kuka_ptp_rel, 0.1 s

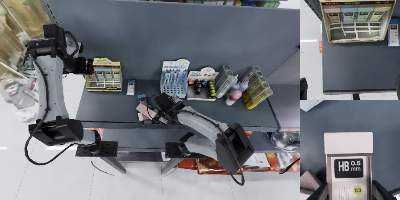R joints 40 60 29 -39 18 64, 193 -139 51, 44 -3 -90, -42 -89 -17, 47. L joints 13 77 97 -84 6 11, 275 275 300, 45 -1 -89, 1 -100 2, 98. Camera -181 -26 844, 50 -1 -87, 2 -100 3

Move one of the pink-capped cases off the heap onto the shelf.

R: PTP_REL {A1 -2.59, A2 -3.22, A3 -2.59, A4 1.49, A5 -1.30, A6 -5.42}
R: GRIP(40.5)
